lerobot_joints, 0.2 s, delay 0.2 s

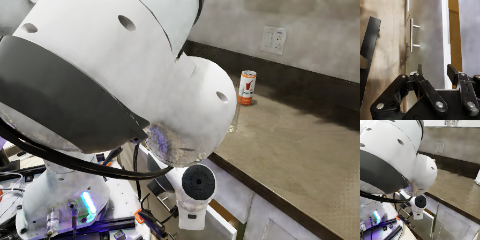R joints -87 55 40 -157 21 186 1, 294 -64 -188, 25 51 -82, 92 14 36, 51. Camera 7 -505 438, 43 74 -51, 86 -51 0
{"j1.pos": -87.4, "j2.pos": 55.1, "j3.pos": 39.9, "j4.pos": -156.9, "j5.pos": 20.9, "j6.pos": 186.1, "j7.pos": 0.6, "grip.pos": 58}

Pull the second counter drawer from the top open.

{"j1.pos": -90.4, "j2.pos": 61.1, "j3.pos": 41.8, "j4.pos": -153.9, "j5.pos": 18.4, "j6.pos": 189.6, "j7.pos": -1.9, "grip.pos": 57}
